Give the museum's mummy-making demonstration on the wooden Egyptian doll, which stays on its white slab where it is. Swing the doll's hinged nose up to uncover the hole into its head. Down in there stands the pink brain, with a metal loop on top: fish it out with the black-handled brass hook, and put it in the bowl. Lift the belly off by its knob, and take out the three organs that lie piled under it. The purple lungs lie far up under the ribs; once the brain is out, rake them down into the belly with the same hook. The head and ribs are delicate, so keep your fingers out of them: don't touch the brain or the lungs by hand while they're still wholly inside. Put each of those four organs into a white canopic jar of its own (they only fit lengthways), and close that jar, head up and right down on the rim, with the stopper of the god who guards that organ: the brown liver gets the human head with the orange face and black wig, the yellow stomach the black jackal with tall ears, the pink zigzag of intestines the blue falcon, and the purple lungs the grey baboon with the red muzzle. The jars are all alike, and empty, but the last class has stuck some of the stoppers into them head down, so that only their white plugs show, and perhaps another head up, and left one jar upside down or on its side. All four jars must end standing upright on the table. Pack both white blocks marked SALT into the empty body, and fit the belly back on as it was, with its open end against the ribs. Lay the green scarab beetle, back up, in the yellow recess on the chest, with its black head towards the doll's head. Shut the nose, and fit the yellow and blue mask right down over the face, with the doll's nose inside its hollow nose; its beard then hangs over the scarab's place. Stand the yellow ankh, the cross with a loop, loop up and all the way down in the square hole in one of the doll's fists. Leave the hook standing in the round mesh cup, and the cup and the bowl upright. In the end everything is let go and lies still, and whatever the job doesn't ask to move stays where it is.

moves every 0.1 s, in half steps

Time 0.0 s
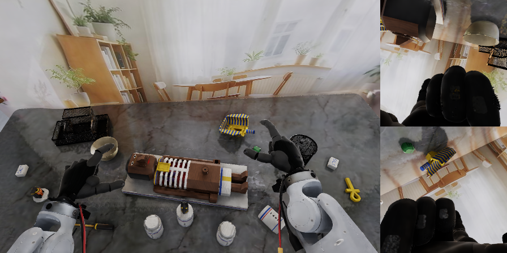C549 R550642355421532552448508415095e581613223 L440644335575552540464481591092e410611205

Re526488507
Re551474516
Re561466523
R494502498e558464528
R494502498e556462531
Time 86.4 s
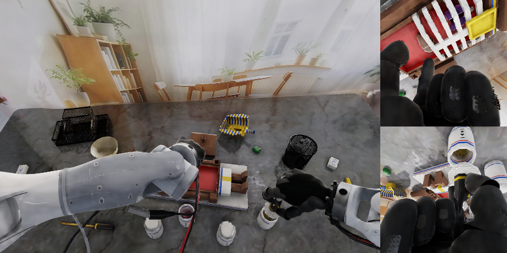C549 R552646309454586480540500408016e621555234 L499653339518596476499524597032e415586283

R504514500
R504514500498500503490
R503512499
R503514499
R500514500
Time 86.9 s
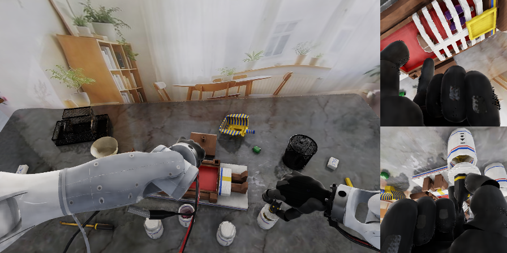C549 R553649309452585479539500408016e621556236 L499653339518596476499524597032e415586283

R502514501
R503514499
R503516499
R503512499
R502510501
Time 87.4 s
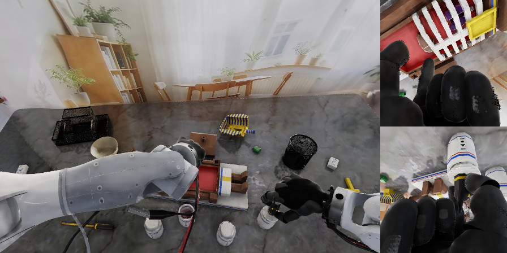C549 R553652309452585479539500408016e620558237 L499653339518596476499524597032e415586283

R502512501
R500510500
R501506498500500500526
R503502499501498498526
R503502499501498498517
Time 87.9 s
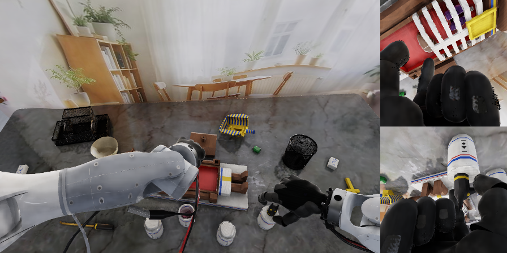C549 R553654309452585479540500408035e620558238 L499653339518596476499524597032e415587283

hold
hold
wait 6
L500516500
L499528502
L499528497
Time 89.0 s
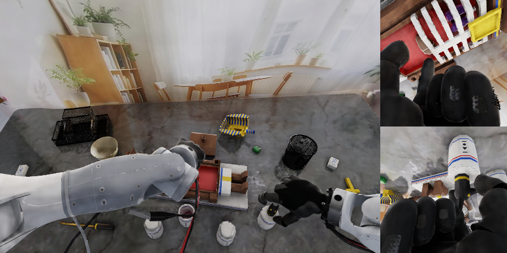C549 R553654309453586479540500408036e620558238 L499656339518596477499524597032e416588282

L499522497
L501520498
L499520497
L499518497
L499514497
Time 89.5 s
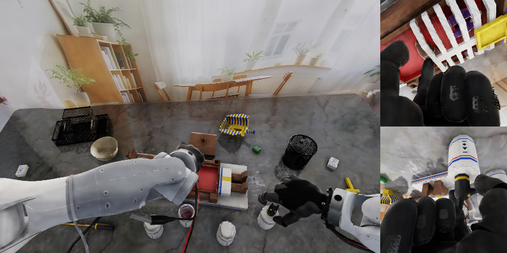C549 R553654309453586479540500408036e620558238 L499660339518596477499524597032e416590281

L499512497e504516490
L501510498e505516489
L502512497
L501510498
L500506500
